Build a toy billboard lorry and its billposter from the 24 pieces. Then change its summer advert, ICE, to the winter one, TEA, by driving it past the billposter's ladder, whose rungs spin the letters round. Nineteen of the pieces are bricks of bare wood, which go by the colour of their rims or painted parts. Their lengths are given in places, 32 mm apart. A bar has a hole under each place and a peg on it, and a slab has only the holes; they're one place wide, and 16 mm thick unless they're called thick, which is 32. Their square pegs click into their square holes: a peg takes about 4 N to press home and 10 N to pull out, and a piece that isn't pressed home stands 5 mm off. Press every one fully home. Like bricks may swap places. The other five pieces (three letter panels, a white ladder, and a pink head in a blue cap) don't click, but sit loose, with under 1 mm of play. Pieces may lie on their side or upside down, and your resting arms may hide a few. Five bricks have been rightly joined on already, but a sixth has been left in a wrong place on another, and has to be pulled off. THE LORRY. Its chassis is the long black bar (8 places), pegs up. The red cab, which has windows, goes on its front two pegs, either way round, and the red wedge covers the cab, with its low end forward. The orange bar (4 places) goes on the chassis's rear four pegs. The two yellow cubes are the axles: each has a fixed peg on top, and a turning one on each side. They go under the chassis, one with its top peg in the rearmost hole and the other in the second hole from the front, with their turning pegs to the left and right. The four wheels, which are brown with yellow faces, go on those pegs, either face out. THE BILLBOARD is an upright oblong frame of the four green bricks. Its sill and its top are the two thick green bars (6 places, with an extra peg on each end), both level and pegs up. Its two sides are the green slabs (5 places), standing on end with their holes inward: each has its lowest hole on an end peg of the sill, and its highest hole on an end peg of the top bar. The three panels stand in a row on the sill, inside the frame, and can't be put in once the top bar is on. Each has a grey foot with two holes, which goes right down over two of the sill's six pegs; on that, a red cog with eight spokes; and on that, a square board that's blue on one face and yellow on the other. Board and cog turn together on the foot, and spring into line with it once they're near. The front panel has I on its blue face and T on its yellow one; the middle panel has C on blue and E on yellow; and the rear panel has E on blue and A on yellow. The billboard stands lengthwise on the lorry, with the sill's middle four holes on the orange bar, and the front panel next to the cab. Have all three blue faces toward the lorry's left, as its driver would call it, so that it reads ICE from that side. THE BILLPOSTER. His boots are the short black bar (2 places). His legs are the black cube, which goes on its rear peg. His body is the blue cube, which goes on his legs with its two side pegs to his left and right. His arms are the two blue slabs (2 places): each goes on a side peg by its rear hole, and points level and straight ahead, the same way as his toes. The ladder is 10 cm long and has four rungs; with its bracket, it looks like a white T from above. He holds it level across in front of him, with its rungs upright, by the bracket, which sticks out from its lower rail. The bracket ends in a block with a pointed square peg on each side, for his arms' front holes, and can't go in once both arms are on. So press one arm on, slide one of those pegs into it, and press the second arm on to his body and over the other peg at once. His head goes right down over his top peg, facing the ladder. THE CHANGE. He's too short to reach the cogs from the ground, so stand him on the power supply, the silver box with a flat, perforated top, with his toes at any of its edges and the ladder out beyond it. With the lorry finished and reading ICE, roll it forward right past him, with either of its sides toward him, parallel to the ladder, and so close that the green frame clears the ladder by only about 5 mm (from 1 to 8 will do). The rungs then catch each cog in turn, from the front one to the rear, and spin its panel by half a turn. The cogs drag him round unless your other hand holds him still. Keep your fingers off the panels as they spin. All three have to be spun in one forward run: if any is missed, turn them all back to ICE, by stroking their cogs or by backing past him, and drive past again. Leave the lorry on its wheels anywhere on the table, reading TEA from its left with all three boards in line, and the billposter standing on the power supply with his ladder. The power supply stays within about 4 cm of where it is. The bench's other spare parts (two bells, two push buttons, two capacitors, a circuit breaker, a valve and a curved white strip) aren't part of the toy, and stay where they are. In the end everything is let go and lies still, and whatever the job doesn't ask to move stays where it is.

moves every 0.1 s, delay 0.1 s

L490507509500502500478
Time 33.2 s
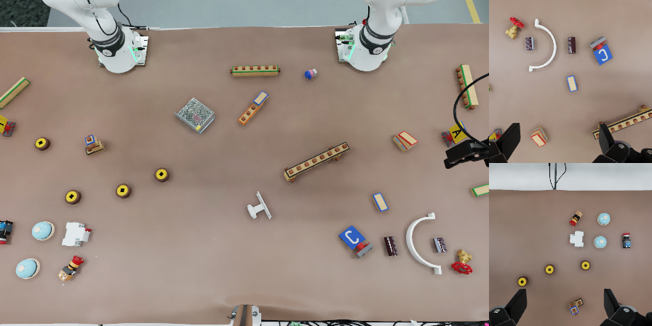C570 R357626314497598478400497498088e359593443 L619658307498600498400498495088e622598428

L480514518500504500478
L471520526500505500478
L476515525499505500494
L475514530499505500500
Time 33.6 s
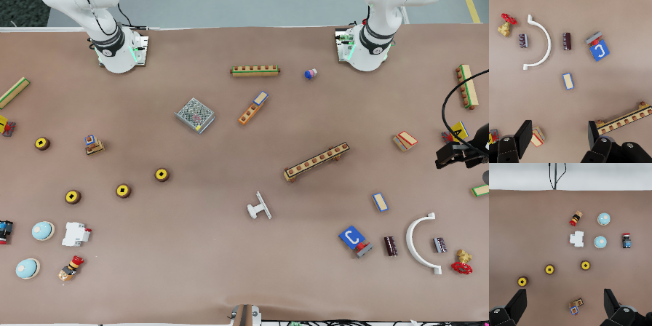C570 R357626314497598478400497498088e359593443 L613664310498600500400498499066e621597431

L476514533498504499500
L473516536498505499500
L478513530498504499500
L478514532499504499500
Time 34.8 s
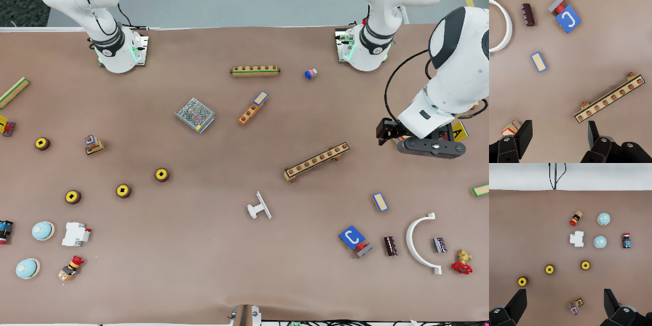C570 R357626314497598478400497498088e359593443 L592680331499600500401499514066e618592447

L475513530498503500500
L472516533498504500500
L478512528
L477512529498502501500
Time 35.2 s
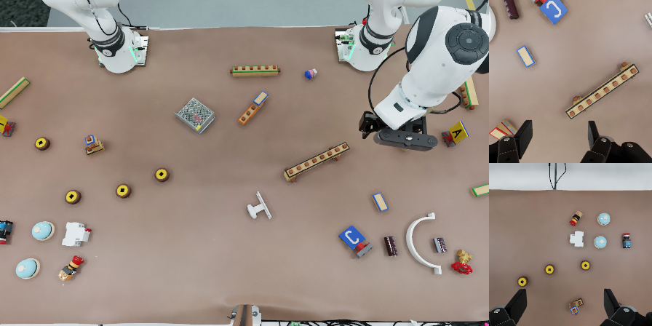C570 R357626314497598478400497498088e359593443 L583686339500600500402500520066e618591451

L476513530498502501500
L472515533498503501500
L478511527
L476512528499502501500
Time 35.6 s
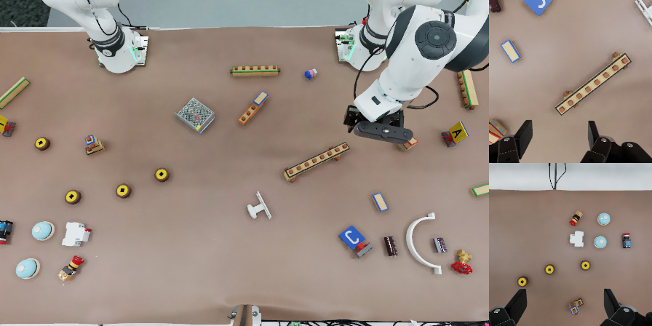C570 R357626314497598478400497498088e359593443 L576692346500600500403500524066e617590454

L475513529499503501500
L472515532499503501500
L478511526498502501500
L477511528498502501500
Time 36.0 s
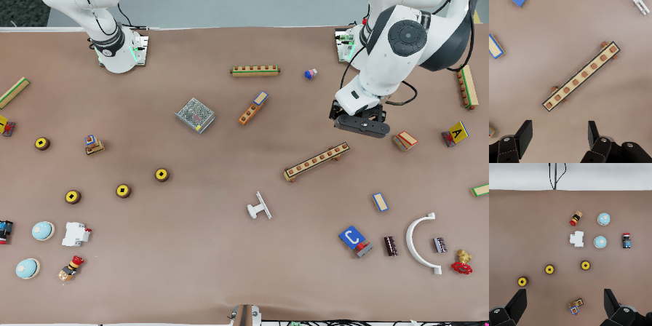C570 R357626314497598478400497498088e359593443 L568697353501600501404500529066e616590456

L476512529498503502500
L472515532498503502500
L479510526498502501500
L478511527498502501500
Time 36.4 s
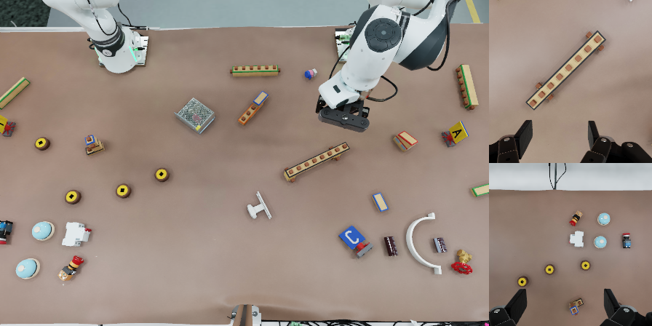C570 R357626314497598478400497498088e359593443 L560703360500600500406500534066e615590457

L477512528499503501500
L473515531499503501500
L479511525
L477512525499502501500
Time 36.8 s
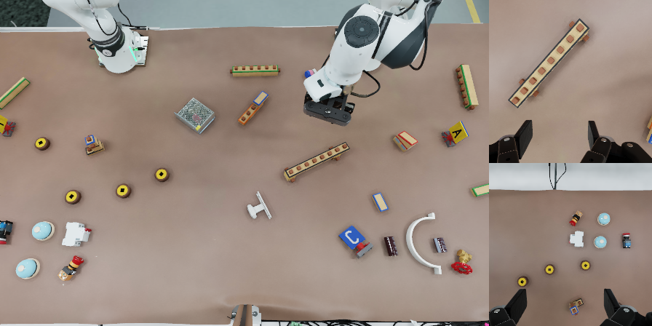C570 R357626314497598478400497498088e359593443 L554707366501600500407500538066e614590458

L475514526499503501500
L470518529499504501500
L476515523
L474517523500502501500
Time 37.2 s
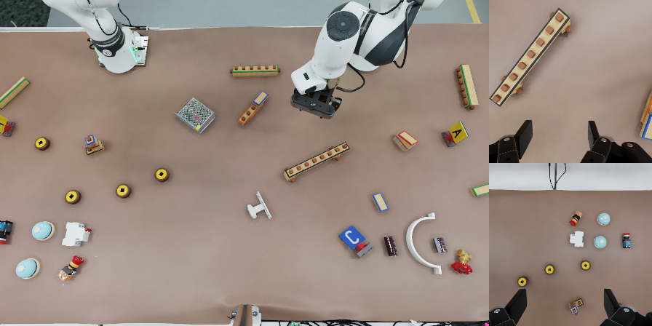C570 R357626314497598478400497498088e359593443 L547711374501600500409501542066e613590458

L473519523500502501500
L469522526500503501500
L475518521
L474519522500503501500
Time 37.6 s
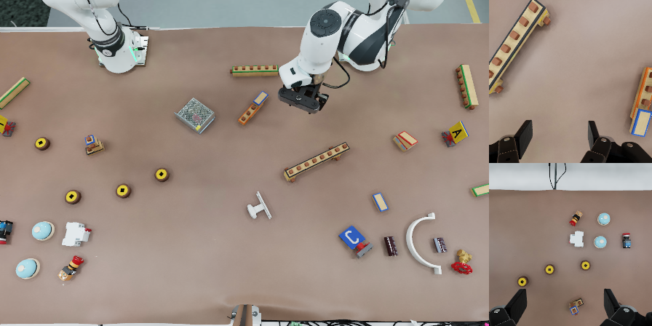C570 R357626314497598478400497498088e359593443 L539717382500600500411500546066e611591457

L474519522499504501500
L470522524499504500500
L477517519499503500500
L476519520499503500500
